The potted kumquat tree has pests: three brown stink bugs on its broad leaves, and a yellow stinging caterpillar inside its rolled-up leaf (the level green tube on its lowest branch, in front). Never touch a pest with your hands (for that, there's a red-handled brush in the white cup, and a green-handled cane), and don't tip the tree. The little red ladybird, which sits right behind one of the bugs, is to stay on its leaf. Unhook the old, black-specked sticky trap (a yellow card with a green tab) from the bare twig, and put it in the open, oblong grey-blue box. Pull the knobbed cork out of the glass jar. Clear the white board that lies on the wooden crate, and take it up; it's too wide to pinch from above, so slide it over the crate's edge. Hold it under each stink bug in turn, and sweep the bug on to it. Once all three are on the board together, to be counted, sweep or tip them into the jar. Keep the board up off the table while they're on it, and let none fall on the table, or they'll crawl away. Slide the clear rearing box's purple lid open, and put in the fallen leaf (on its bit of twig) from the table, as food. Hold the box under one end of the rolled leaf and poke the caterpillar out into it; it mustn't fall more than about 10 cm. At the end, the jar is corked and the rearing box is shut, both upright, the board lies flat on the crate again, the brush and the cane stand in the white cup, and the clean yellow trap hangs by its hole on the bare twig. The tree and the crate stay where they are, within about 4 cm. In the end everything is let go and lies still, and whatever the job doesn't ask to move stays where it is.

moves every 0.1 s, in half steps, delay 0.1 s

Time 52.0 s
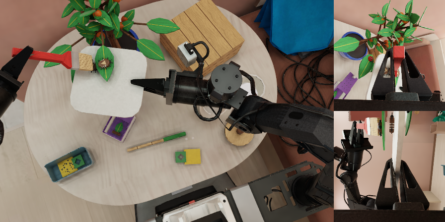C577 R479653300401500514500600500005 L436627307532533589560420508012

R497506501
R498504499
R498504499
R498504499
R498504499
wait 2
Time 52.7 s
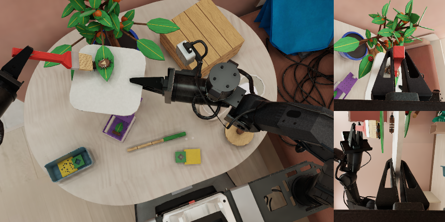C577 R479654301401500514500600500005 L436627307532533589560420508012

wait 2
R500496500 L504504501
R503492499 L506506500
R503494499 L511508500500498500490
R503494499 L511506500
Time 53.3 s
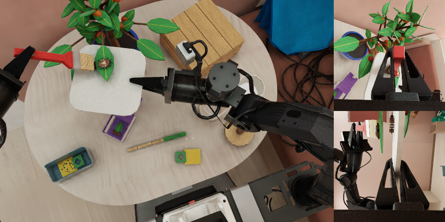C577 R479654301401500514500600500005 L436629308531533589560420509012

R500494500 L518502498
R500496500 L519502500
R500496500 L522500499
L523498500
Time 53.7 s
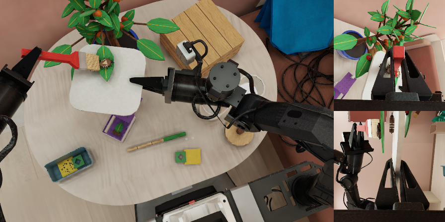C577 R479653301401500514500600500005 L440629308530533589560420509012

L523498502
L523498502
L521500501
L523498500
